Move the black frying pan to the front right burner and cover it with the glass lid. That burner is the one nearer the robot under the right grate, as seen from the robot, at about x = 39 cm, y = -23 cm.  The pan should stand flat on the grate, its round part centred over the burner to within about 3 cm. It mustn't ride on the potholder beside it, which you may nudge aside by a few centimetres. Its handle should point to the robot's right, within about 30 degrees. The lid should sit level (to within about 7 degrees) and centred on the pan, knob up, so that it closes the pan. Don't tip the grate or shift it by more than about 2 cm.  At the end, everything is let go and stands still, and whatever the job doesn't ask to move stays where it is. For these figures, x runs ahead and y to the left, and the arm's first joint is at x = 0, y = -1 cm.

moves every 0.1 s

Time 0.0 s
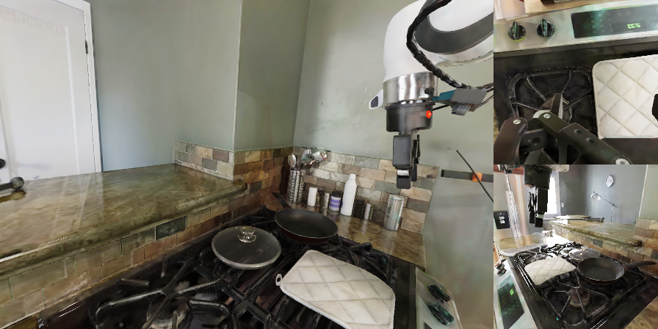C512 R588530354513598489429502430089e644455261

R497504510499499501460
R495508520498497503460
R489515540496495506460
R485520556494493508460
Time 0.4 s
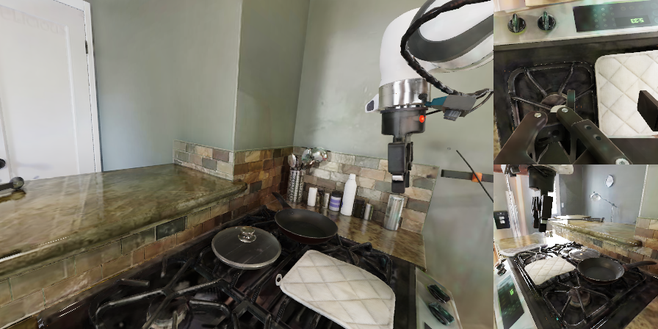C512 R587533359511599488430499428060e642453266

R480525570491491510470
R477528579490490510480
R475529585490490510490
R474530588490489510500
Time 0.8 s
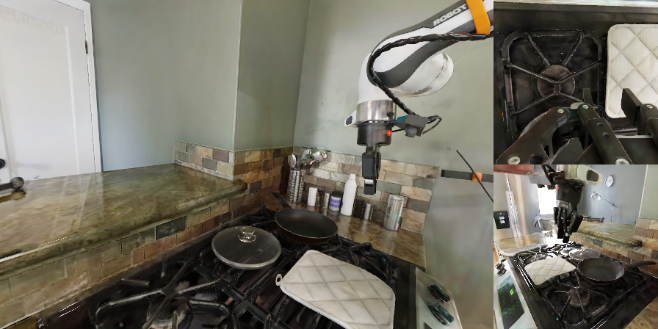C512 R582541378500598480438484424035e630449284

R474530589491489510500
R474530591491488509500
R475530592492488509500
R476530591491488509500
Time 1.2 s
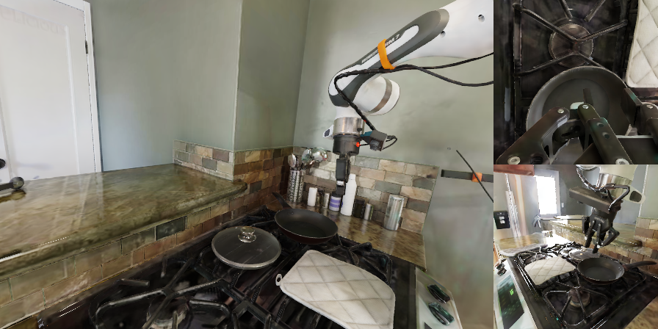C512 R575551401491596472447471420035e610453309

R478529588491488509500
R480529587491487509500
R483526578492488509500
R484523570492489508500
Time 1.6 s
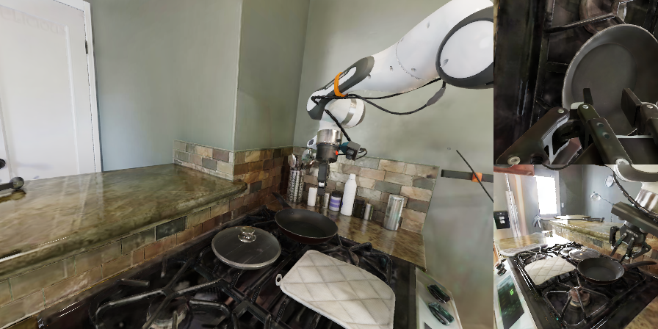C512 R570559423486592464458461418035e597469332

R486517556494491507500
R488511545495492506500
R492504530497494504500
R495498519498496503500
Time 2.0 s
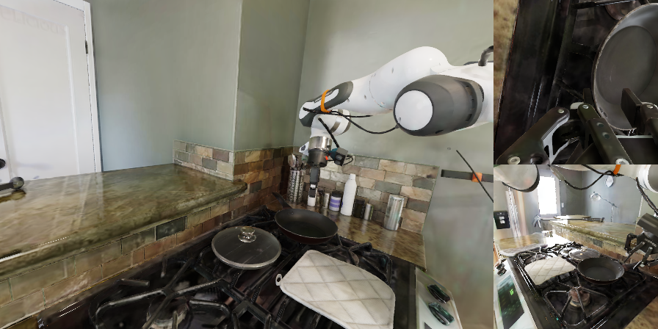C512 R567565434484590458464456418035e595484346

R496495512499497503500
R497493507500498503500
R498493505500498503500
R498494503499498503500
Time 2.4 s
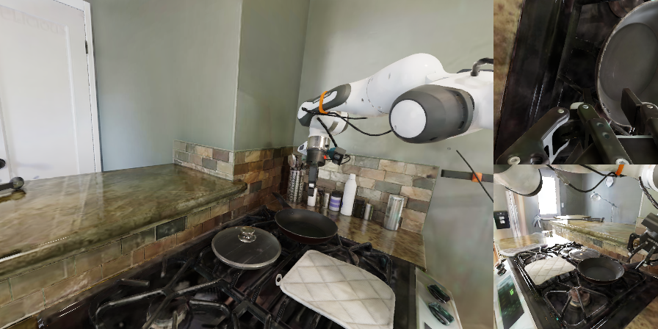C512 R566564436484589458465455417035e596487349

R499496503
R500499503
R500501502
hold
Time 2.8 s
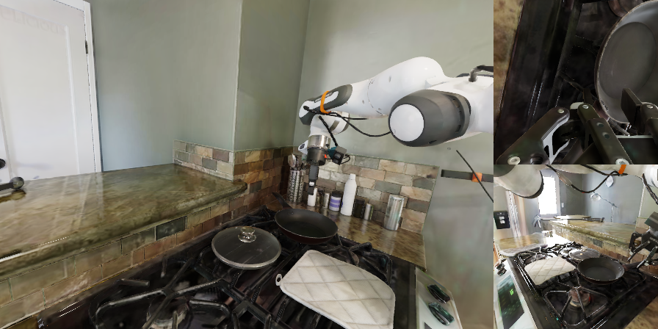C512 R567563437483589457467454418035e597489350

hold
hold
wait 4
R499509494500501499500
R498518490500502499500
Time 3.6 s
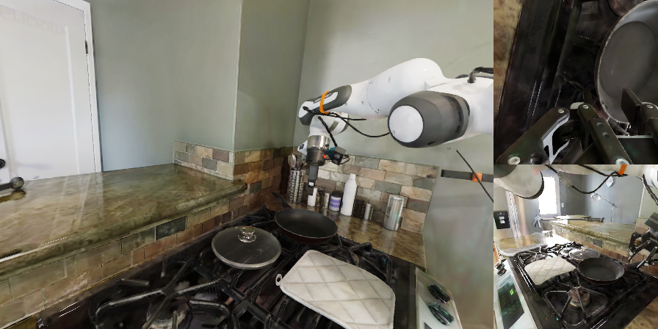C512 R566564437483589457467454418035e596489350

R496529485
R495536482501503500500
R494535480
R495531478
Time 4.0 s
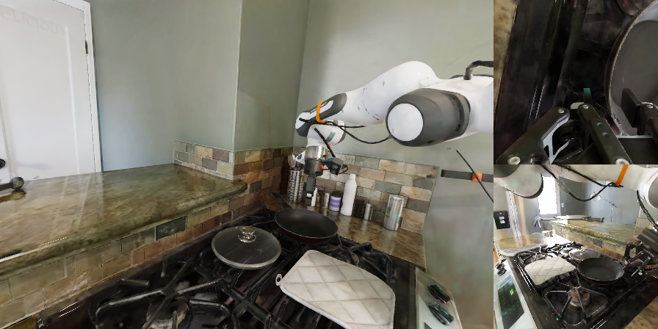C512 R565575433483588456466453419035e594489349

R495524479
R496519481
R497513484
R497509487
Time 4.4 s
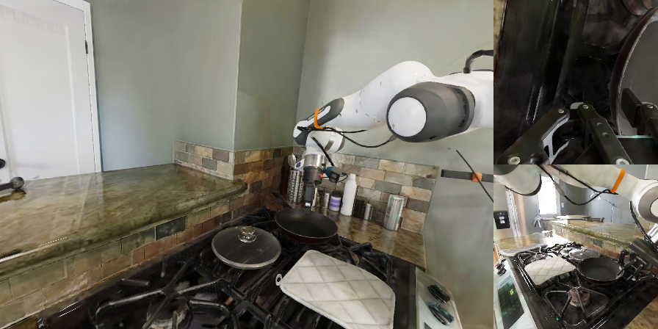C512 R563582430483588456465453419035e593487347

R498505490
R499501492
R499499494
R499499495
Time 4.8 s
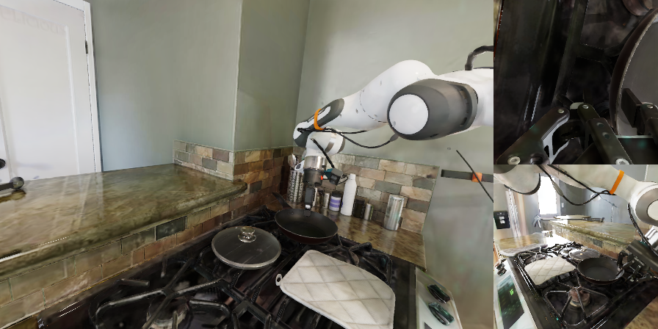C512 R563583429483588456465453419035e592486346

R499499495
R499499495
R499500494
R501501494
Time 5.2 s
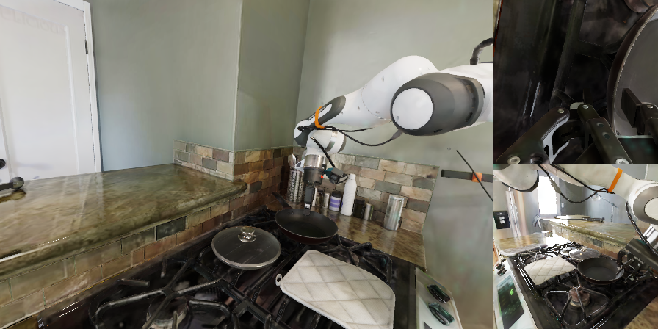C512 R562582428482589458465454418035e592484345

R502502495
R502503497
R502503499
hold
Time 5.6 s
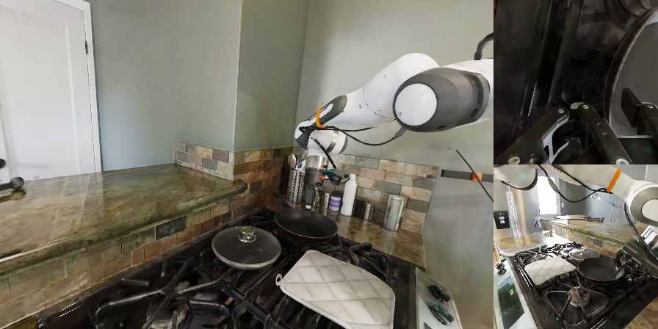C512 R563583427482589458465454418035e593483344

hold
R499500502
R500499502
R500499502
R500499502
R500499502
R500499502
R500500502
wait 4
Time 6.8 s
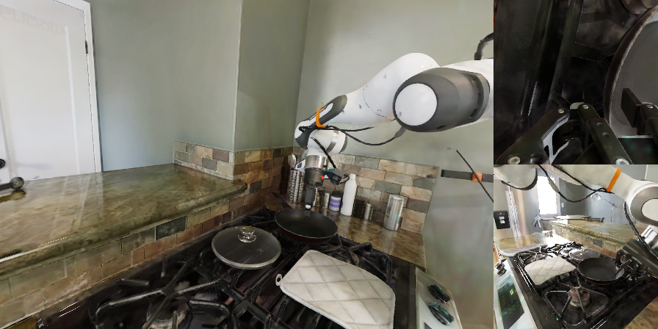C512 R563582427481589458465454418035e593483344

R501501501500500499465
R501501501500500499465
R501501501500500499468
R501501500500500499478
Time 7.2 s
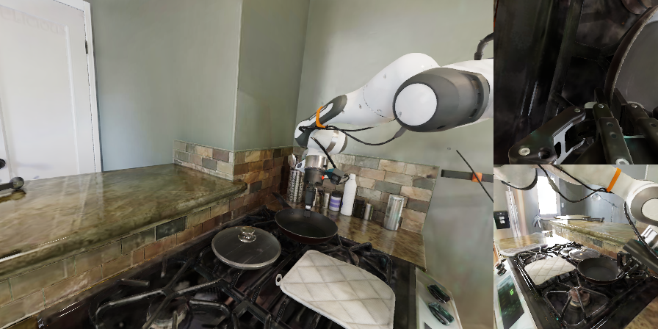C512 R563582427481589458466454418008e593483344

R501501500500500499488
R501502501500500499495
R502503500
R502503500
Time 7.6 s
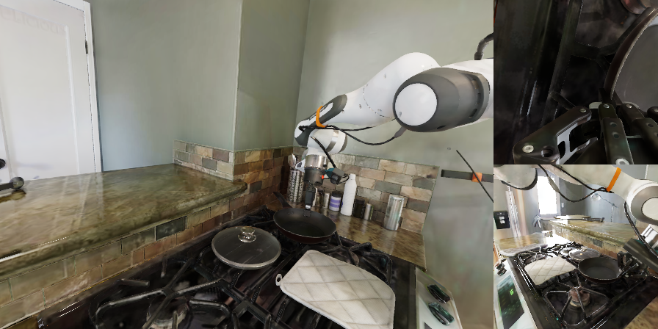C512 R563582427481589458466454418004e593482344

R502503500
R502503500
R502503500
R502503500
R502492500
R503480499499500500496
R514471490499508500496
R524462479498517501496
R539463463499527503496
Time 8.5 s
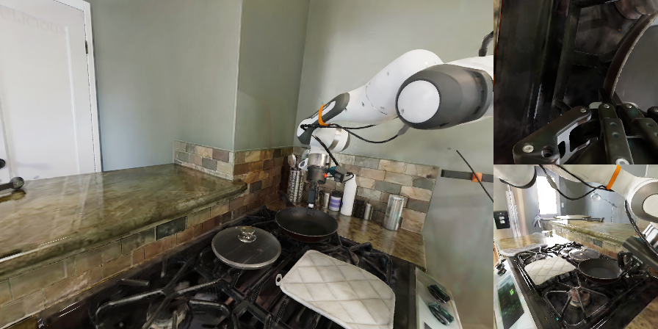C512 R567580427482589459458455421004e594480342

R549466449500534504496
R551470437500538506496
R548474428500541508496
R542477426501541508496
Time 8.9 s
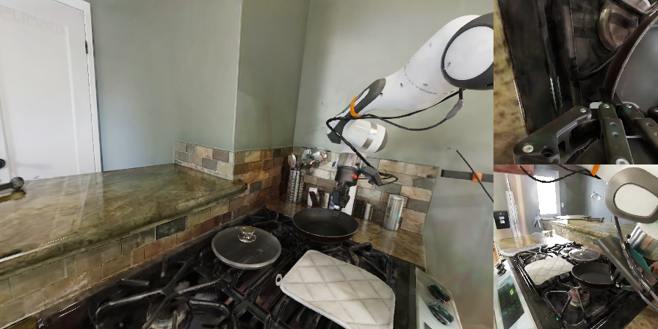C512 R588577417472591469431458441004e603465329

R537478426501540509496
R529480431502537509496
R524482437502535509496
R513490449502527508496
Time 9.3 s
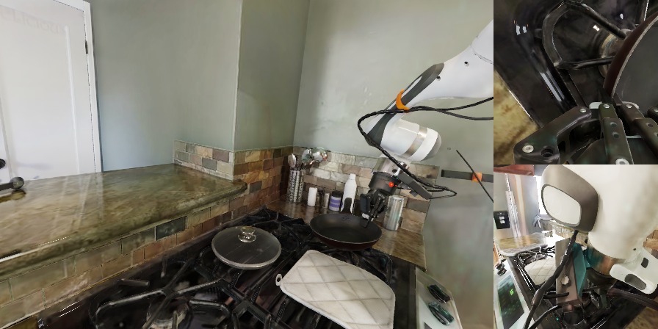C512 R602577402462591482415458468004e615454313

R506498459502520508496
R498504472502512507496
R493509482502508507496
R491508489502505506496
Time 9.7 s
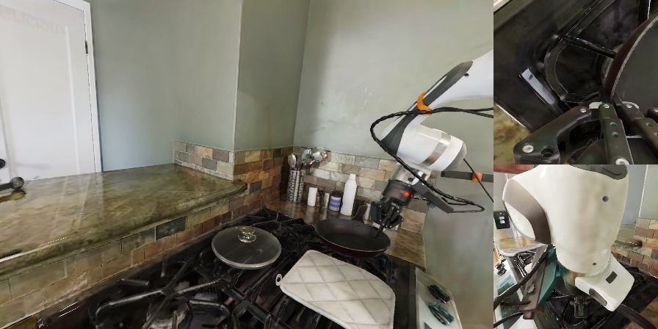C512 R605580395458590487413456478004e619451306

R492508492502503505496
R492504494502502505496
R493503495502501504496
R494502495502501504496
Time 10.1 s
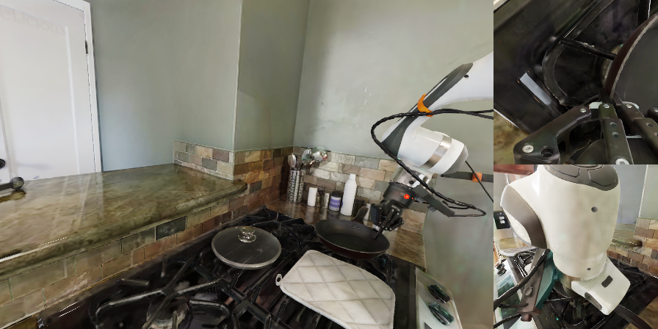C512 R604581394457589488413455479004e619451306

R494502495502501504496
R494502495502501504496
R494502495502501503496
R495501495
